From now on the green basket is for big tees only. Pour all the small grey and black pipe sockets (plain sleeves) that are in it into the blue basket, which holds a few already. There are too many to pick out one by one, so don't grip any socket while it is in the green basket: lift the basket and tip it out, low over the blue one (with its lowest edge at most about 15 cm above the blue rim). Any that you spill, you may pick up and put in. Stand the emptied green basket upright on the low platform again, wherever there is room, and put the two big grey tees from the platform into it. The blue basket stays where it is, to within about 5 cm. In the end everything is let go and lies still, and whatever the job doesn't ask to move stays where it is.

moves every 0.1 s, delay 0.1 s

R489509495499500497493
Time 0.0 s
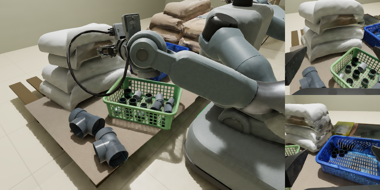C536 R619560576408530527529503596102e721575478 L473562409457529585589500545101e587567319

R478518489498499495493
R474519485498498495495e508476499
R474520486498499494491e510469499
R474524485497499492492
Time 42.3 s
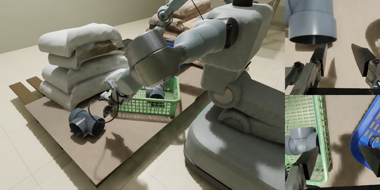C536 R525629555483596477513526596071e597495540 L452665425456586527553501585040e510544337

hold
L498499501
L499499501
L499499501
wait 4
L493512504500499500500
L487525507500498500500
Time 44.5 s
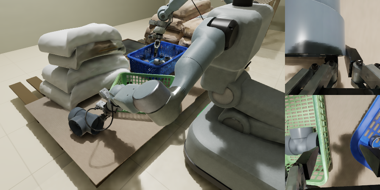C536 R525629555483596477513526596071e597495540 L441684431455585525550501587011e515576341

L501473499
L500456503
L501448505501501501491
L502444506501501501491
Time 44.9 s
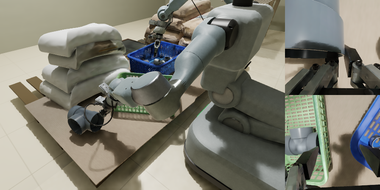C536 R525629555483596477513526596071e597495540 L443673430456586524549501587010e514567338

L503444506500501501491
L504452506
L503459506
L503478504
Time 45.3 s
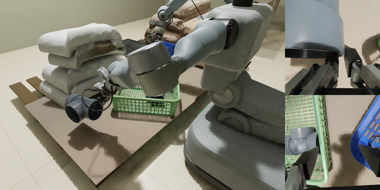C536 R525629555483596477513526596071e597495540 L444653431456586525550501587010e511549337

L500491503
L500498502
L499498501
L499498501
L499498501
L500498501
hold
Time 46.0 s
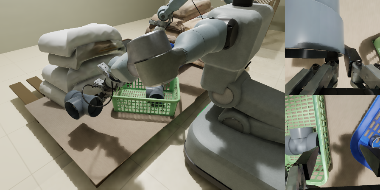C536 R525629555483596477513526596071e597495540 L444649431455586525550501586010e510543337

hold
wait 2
L509486507500507500491
L519472513500515500491
L524467518500519501491
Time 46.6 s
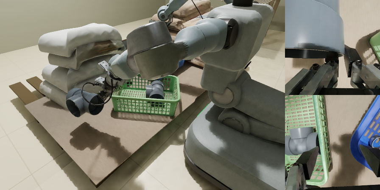C536 R525629555483596477513526596071e597495540 L447645434458586529556500583010e510537338

L526471519500519501491
L526477521500518500491e503465510
L524481521499517500491e501474510
L518487517499513500491
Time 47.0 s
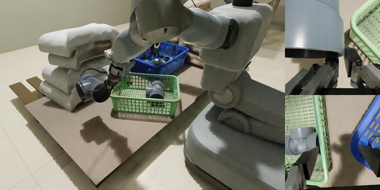C536 R525629555483596477513526596071e597495540 L457634442467586539576500564010e511519342

L518490519500512500491
L520491523500514501491
L519491523500513501491e494487513
L519494524500512500491e491485518
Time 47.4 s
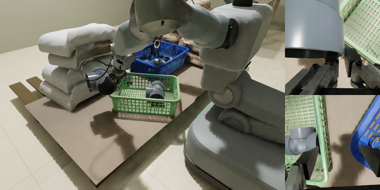C536 R525629555483596477513526596071e597495540 L466630450474586545587501548010e510516344

L521497526500513500491
L522499527500513500491
L521500527500513500491e487490523
L521500529500513500491e486486529
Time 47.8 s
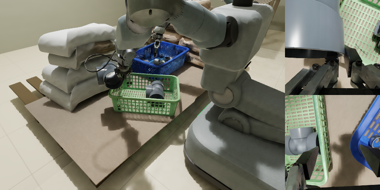C536 R525629555483596477513526596071e597495540 L474629461483586549595501532010e506513351

L520501528500513500491
L520502529500513500491
L520503529500513501491
L520503530500514501491
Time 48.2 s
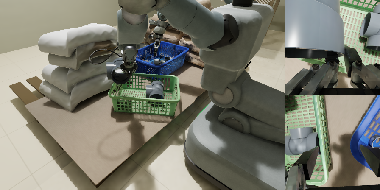C536 R525629555483596477513526596071e597495540 L484629472493586551599500513010e500508364

L519511527500512500491
L516518525501511500491
L516523522500510500491
L509515514500506500491
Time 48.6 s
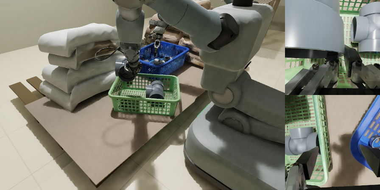C536 R525629555483596477513526596071e597495540 L492634483502586552600501495010e494508377

L504520509500503500491
L501530507500502500491
L503537505499503500491e486525519
L501526503e490520510
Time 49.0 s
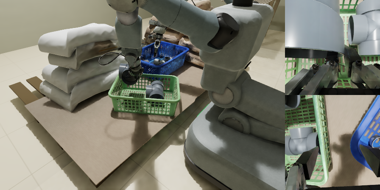C536 R525629555483596477513526596071e597495540 L495645487506586551599500488010e490512387

L499525502
L497530502
L498537499
L498526499
